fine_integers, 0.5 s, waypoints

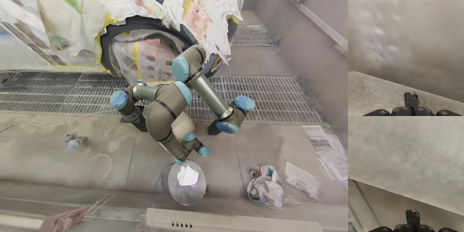R 129 123 156, -52 -13 -84, -75 54 38, 0. L -147 -106 156, 41 25 -87, -78 59 -20, 0. Camera -352 5 1147, 43 4 -90, 5 -100 -2
12891,12323,15602,12734,-22522,-1985,24,-14707,-10590,15646,-12373,23281,400,24

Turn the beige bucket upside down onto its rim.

12116,11706,14866,12623,-22560,-2021,4,-14265,-9681,14938,-12382,23335,497,33
